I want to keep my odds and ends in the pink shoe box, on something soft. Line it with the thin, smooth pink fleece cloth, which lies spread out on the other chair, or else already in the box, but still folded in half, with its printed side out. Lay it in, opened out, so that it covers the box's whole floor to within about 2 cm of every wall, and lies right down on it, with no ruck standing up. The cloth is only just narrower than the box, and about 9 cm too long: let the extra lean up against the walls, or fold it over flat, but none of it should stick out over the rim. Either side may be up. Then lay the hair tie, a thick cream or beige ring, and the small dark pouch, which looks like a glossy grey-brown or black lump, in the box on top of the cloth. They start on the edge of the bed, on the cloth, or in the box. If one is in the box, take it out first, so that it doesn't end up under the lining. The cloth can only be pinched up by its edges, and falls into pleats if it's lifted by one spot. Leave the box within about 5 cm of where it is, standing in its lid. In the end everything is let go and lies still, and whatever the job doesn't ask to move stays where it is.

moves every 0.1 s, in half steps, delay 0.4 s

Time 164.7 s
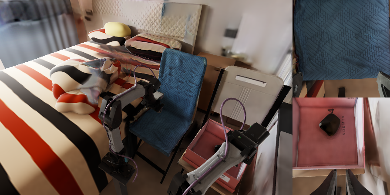C537 R601656354539580545575500434010 L511673447526591531578499437089

L424464525503490497500
L441466519503494497500
L444472517502494499500
L441478519498494501500
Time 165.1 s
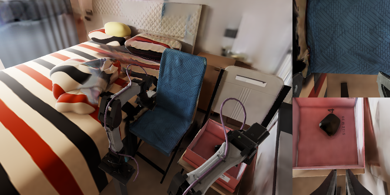C537 R601656354539580545575500434010 L500674452522593529582499442089

L425482529498490501500
L441484520498494501500
L446484516497496499500
L443482520497496499500
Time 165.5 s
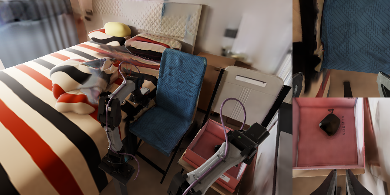C537 R601656354539580545575500434010 L489671457520593531585499448089

L427482528499492498500
L443484518500494500500
L448486516500496500500
L446486521499498498500
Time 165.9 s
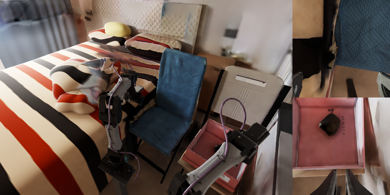C537 R601656354539580545575500434010 L479671462516594529588500453089

L434486528499496498500
L443490520
L457490512499498498500
L469486510
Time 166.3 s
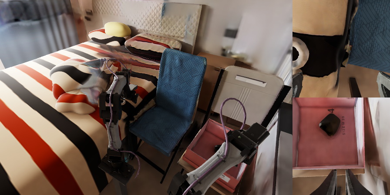C537 R601656354539580545575500434010 L468672467513595529591500458089

L468484512501500497500
L469486510
L476486505501500497500
L483486500
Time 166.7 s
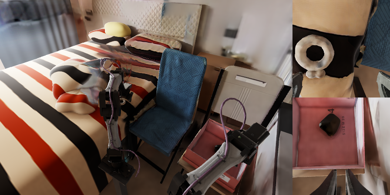C537 R601656354539580545575500434010 L459673472512596527592500461089

L485484501
L485484501503498497500
L486484503
L485486501
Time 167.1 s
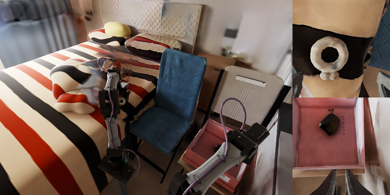C537 R601656354539580545575500434010 L453673475511596527593500462089

L491484499
L495484498
L500482496
L500482496
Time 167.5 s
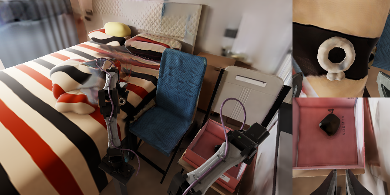C537 R601656354539580545575500434010 L451674476511596527593500463089

L500482496
L500482496
L500484496
L502488495
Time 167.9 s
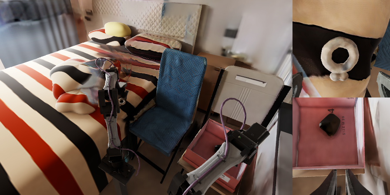C537 R601656354539580545575500434010 L450674476511596527593500463089

L502492495
L501492497
L499492498
L499492498
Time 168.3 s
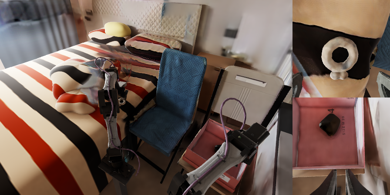C537 R601656354539580545575500434010 L450673476512596527593499463089

L499492498
L499492498
L499492498
L499494498
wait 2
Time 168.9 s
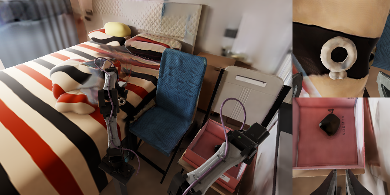C537 R601656354539580545575500434010 L450673476513596527593498463089

hold
hold
L502524512499500503500
L506542521
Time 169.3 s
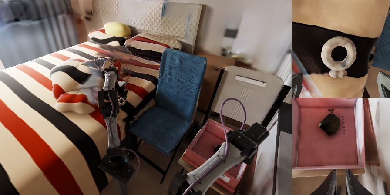C537 R601656354539580545575500434010 L450671476512595528593499463089

L509556529497500503500
L510560531
L506550528
L506556521494498502500
L506558515494498502500
L507560512494498502500
L506554510494498502500
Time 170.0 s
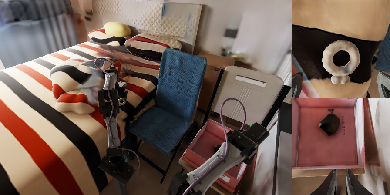C537 R601656354539580545575500434010 L450674478512595529593500463089

L507548512
L507544512
L506546510
L506540510
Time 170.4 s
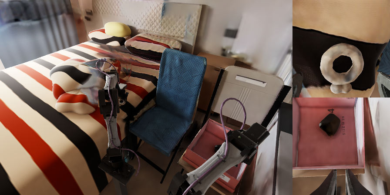C537 R601656354539580545575500434010 L450678479512595528593500463089

L507534508
L507530508
L507530506
L508528505
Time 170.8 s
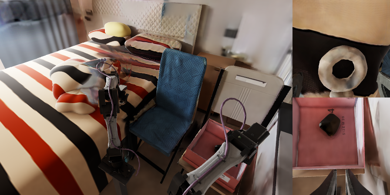C537 R601656354539580545575500434010 L450682479511595528593500463089

L508528503494498500500
L506526504
L503522503
L501514502
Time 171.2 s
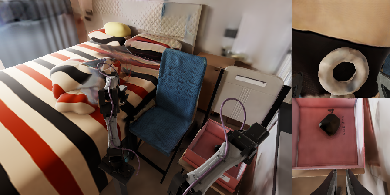C537 R601656354539580545575500434010 L450683480511595529593500463089

L500512500
L500512500
L500512500
L500510500498500501495
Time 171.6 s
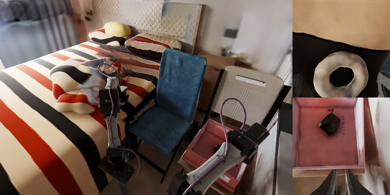C537 R601656354539580545575500434010 L451685480511595528593500464089

L500510500498500501495
L500510500497500499490
L504510499497502497490
L505510496497502497490
L509508495496502495490
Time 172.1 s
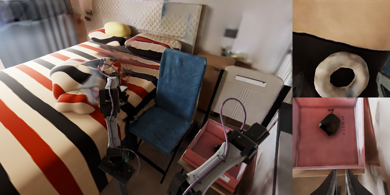C537 R601656354539580545575500434010 L450685480510595528593501464086

L510508494495502493490
L512508491495502493490
L511508489495502493490
L513508489495502491490
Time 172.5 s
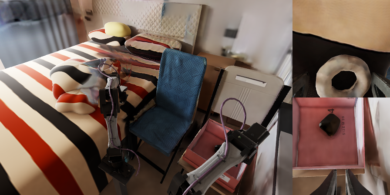C537 R601656354539580545575500434010 L449685481508595529594503465072

L513508489495502491490
L513508489493502492495
L513508489493502492495
L521462483495504491495
